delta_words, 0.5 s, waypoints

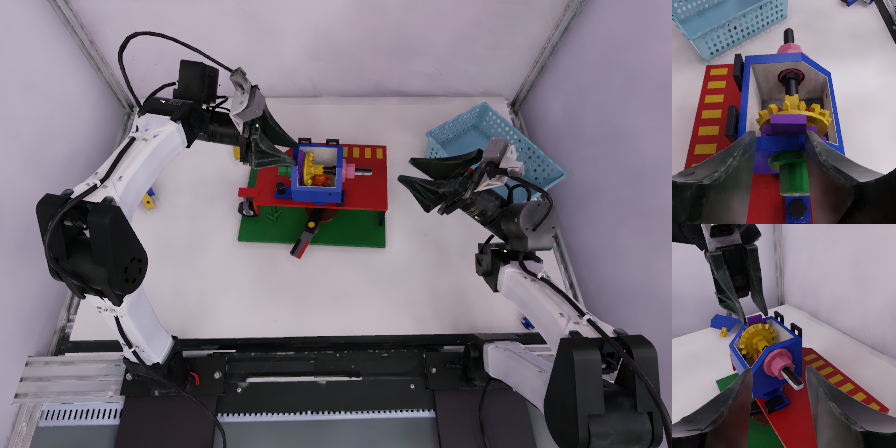R 139 532 386, -81 -29 50, 53 1 85, 39. L -83 581 466, 98 19 -5, -6 5 -100, 34. Camera 837, 1 88 47, 100 -1 0

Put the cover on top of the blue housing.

R right 0 L left 3 up 10 near 4 cw 1 tipright 1 close 1
